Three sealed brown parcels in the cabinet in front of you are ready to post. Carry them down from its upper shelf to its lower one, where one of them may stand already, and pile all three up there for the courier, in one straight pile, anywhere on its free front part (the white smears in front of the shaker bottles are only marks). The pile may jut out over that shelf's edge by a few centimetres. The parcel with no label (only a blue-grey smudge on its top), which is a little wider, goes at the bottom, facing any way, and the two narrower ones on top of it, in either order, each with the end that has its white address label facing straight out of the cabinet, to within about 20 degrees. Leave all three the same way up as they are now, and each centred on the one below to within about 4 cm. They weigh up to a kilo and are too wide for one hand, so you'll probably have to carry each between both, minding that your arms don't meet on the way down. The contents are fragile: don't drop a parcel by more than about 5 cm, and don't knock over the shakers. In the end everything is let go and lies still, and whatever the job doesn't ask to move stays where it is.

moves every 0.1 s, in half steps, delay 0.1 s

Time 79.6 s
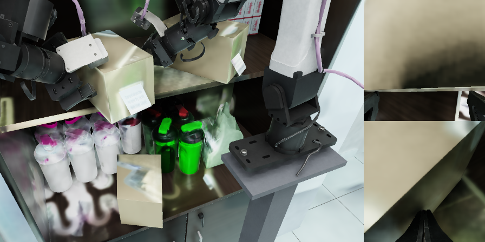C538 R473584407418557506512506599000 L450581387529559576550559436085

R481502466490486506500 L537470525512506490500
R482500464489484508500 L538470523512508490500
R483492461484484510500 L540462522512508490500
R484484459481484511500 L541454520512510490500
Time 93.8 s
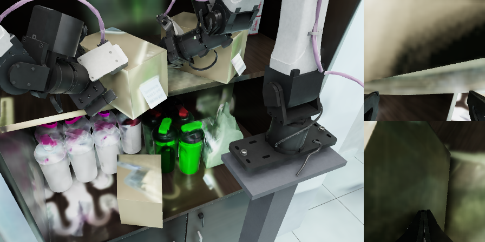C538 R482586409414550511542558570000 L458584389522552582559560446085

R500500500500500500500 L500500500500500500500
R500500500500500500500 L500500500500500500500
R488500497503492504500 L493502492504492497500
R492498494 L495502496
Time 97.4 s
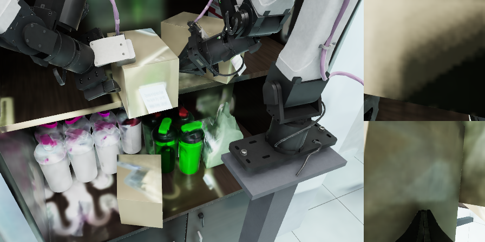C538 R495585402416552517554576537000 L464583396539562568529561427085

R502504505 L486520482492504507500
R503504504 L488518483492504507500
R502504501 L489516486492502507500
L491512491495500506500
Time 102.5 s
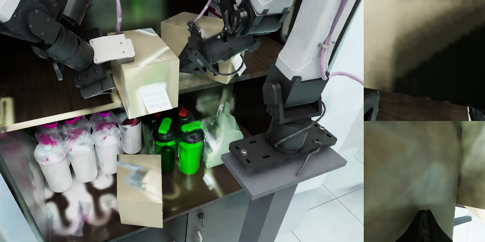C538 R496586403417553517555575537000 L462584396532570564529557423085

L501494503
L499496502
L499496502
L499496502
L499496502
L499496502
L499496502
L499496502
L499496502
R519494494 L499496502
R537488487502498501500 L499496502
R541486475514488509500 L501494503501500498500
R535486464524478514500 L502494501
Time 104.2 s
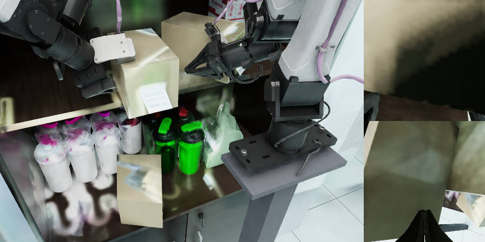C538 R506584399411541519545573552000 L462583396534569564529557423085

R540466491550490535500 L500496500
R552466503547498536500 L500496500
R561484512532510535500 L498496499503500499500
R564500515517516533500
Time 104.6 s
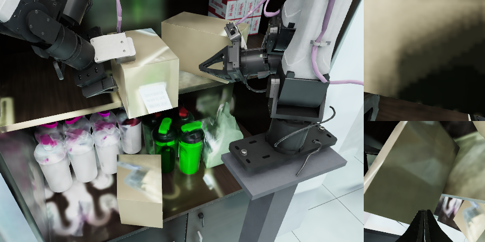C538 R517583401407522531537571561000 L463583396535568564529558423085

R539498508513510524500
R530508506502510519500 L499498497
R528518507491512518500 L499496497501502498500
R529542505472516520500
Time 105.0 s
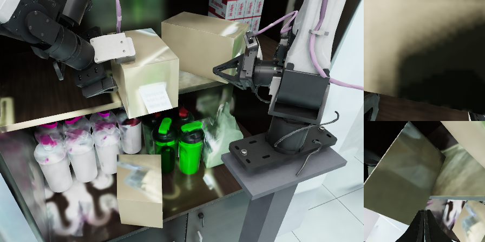C538 R522586402409516537536575556000 L463583396535568565529558424085

R524552501466514519500
R505560494463506516500
R495568488460502514500
R491548487471498510500
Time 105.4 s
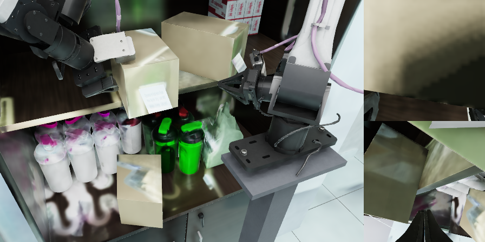C538 R524597402410516540532587537000 L463582396536567564528558424085

R481548480471492504500
R468550473476486499500 L500500500501500498500
R460556463471484499500
R452554452476478495500
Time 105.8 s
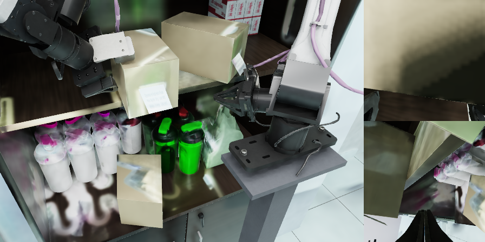C538 R520606398407520532529592528000 L463582396536567564529558424085

R448548452487474489500
R454538458492476489500
R456526463504476487500 L502498501
R457516475516476486500 L500498500501502498500
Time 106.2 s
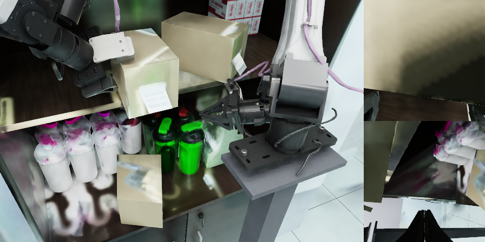C538 R512612391405526517530591528000 L463582396536567565529558424085

R453504491528476483500 L502498501
R451496501535478484500 L502498501
R452482521534488485500 L503498499
R452472534530498488500
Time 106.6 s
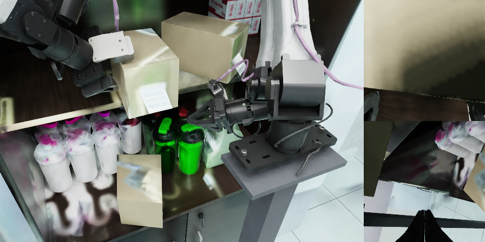C538 R504612388406533507532583547000 L463582396537567565529558424085

R468476533520504492500
R474474541509514495500
R478474545500518496500 L501498498501502498500
R482478538496518498500
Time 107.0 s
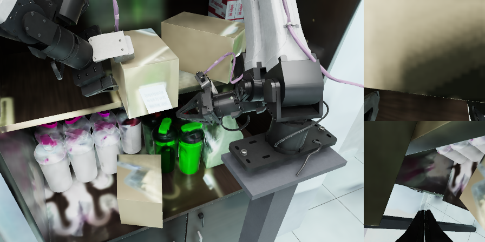C538 R499610392407536510536578551000 L463582396538566565529558424085

R482480533493518501500
R486486529488518501500
R486488524487516500500
R487490522487516500500
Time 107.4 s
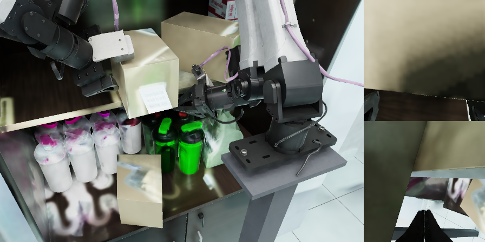C538 R496608396408537515539580545000 L463582396539566565529558424085

R490488524493514501500
R490488526493512501500 L500500500
R490488526492512503500
R485488526492512503500
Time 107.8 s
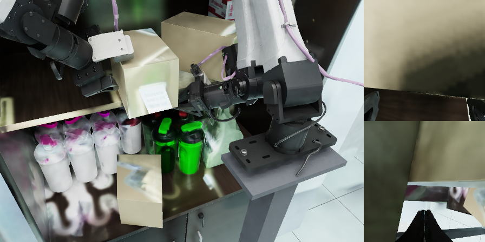C538 R494607398409537518541583538000 L463582396539566565529558424085

R489492517492510503500
R493492514497506501500
R498492513
R497492510
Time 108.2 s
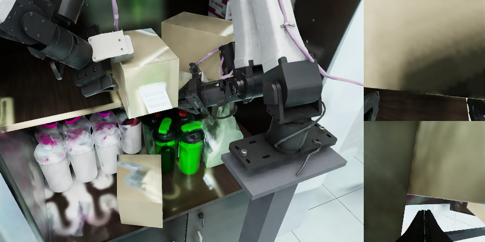C538 R494607399409538519542585533000 L463582396539566565529558424085

R498492508
R498492508
R499494506
R499498502
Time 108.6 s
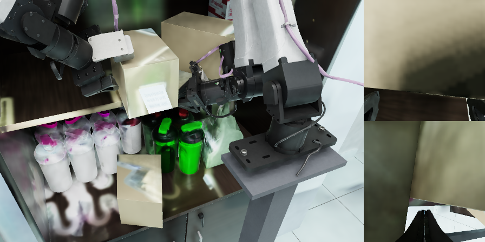C538 R493606400409537520542584534000 L463582396539566565529558424085

hold
hold
R493498501497500501500 L505502503
R486494502495502502500 L511502505
R482490505494502504500 L514502507
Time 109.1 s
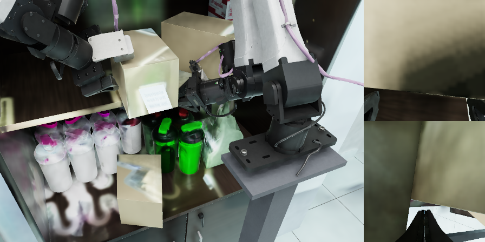C538 R493606400409537520542585533000 L463582396539566565529558424085

R481488506496502505500 L518504509501500498500
R487484509501500507500 L519504507501502498500
R485478508507496508500 L518506504
R486474506509494509500 L521506503500504496500
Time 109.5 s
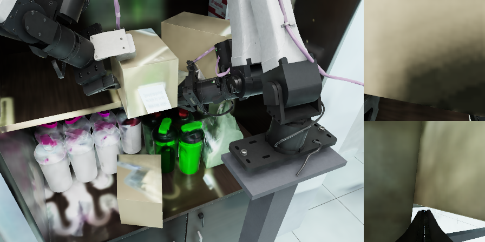C538 R491606400410538520543586529000 L464581396539565565528559424085

R483468507513492511500 L523504502500504496500
R480464508516490512500 L529504501501506494500
R479460507517490515500 L531504500501508494500
R479460507517490515500 L530502501501508494500
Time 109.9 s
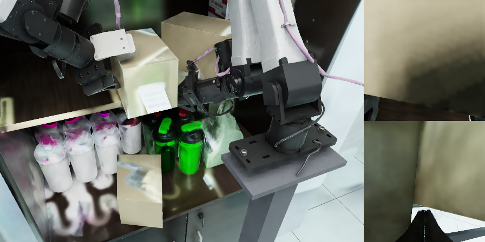C538 R491606400410538520543586529000 L464581396539565565528559424085

R479460507517490515500 L530502501501508494500
R479462507518490513500 L530504501501508494500
R480462508518490513500 L530502501501508494500
R480460508518490513500 L530502501501508494500
R480462508518490513500 L530502501499508493500
R481462506516490512500 L530502499499506493500
R482462505515490514500 L530502499499506493500
R482462505515490514500 L530504497499508493500
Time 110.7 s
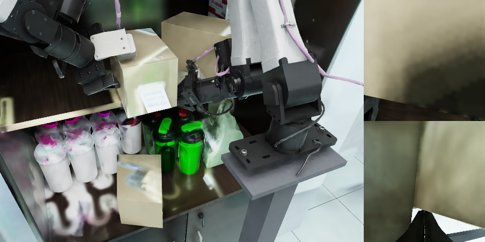C538 R491606401410538520543586529000 L464581397538565565528560425085

R482462505515490514500 L530504497499508493500
R483464503516490512500 L530504497499508493500
R483464503516490512500 L530504497499508493500
R483464503515490514500 L530504497499508493500
R483464503515490514500 L530504497499508493500
R483464503516490512500 L530504497499508493500
R483462503516490512500 L530504497499508493500
R470448488512478521500 L545494486497520488500
R460432472509466531500 L560486473495532482500
R454434453515452534500 L555478465501538480500
R449436435521442535500 L551468454509540478500
R451442423528434534500 L546468438515538478500
R454448411537428534500 L542472427523534480500
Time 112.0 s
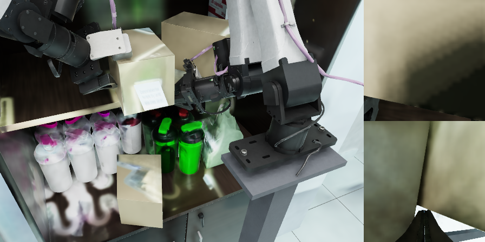C538 R488604398407534512536588531000 L462580394542563565526561425085

R461444406539424539500 L544474419523528485500
R469440403534424543500 L544476415520522485500
R477438393521424544500 L551476405512520488500
R480436386509426545500 L552480398503518488500
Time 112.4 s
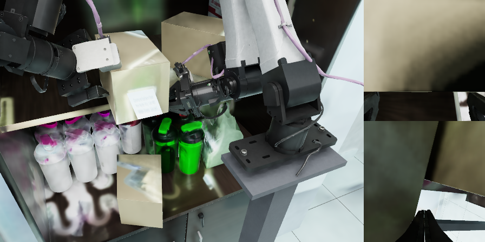C538 R485603389404527494523588541000 L461578384544556570525567430085

R485446375499428539500 L551494396493514488500
R491456364490430535500 L545510395486512489500
R501466360486432529500 L540528399480506486500
R509472358482434527500 L532546402478500487500
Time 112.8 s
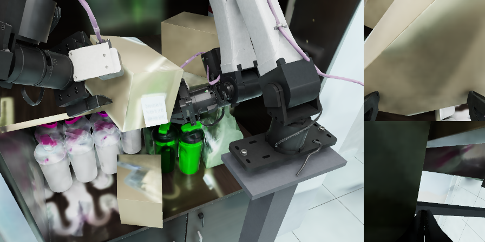C538 R483605377406525477515592535000 L467574370550553569526567430085

R513466382486442529500 L515552427478496491500
R518476377477446524500 L515564427475494492500
R523486371468446520500 L515574423473492491500
R522482377464448518500 L512570430474492494500
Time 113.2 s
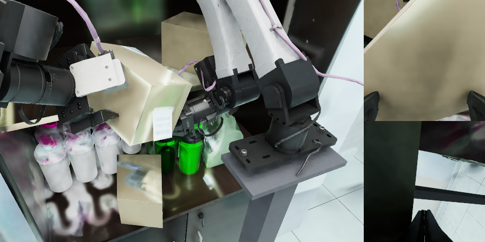C538 R483610368410526465513592536000 L471577360553552567530562428085

R521490383464450518500 L511576436480492495500
R500500500500500500500 L500500500500500500500
R500500500500500500500 L500500500500500500500
R496482507504500506500 L499482511
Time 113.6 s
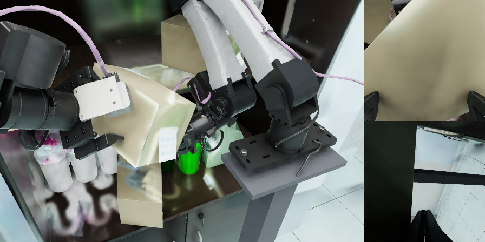C538 R484616362414530459517593532000 L473581354554554564530559425085

R498480495502494510500 L500486509
R501480494500494509500 L497488510
R501480494500494509500 L497488510
R501480494502494510500 L497488510
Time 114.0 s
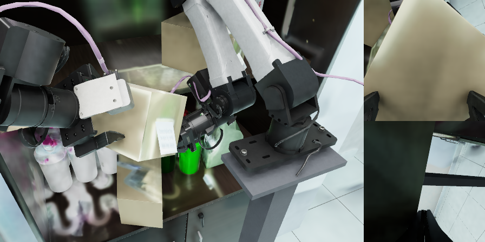C538 R484615362414530459517593532000 L473581354555554564529559425085

R501482494501494512500 L495490511
R501482494501496512500 L498490508
R501482494502496510500 L498490508
R501484494500496509500 L499492506
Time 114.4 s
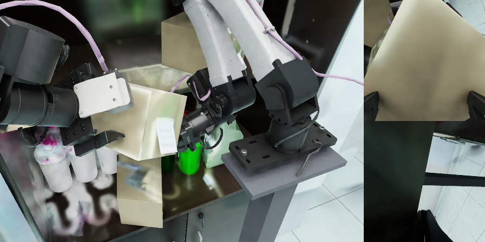C538 R484615363414530459516593533000 L473580354555554564529559425085

R502486492498496508500 L497496505
R502488492498496508500 L497498505
R502490492499496506500 L496498505
R502492492497496505500 L496502503
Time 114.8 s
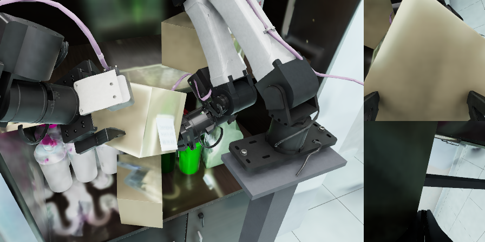C538 R483614363413529460515593534000 L474579355556553564529560425085

R501494489496496503500 L495504502
R501496489496496503500 L495504502
R503496490495496502500 L496506500
R503496490495496502500 L496506500
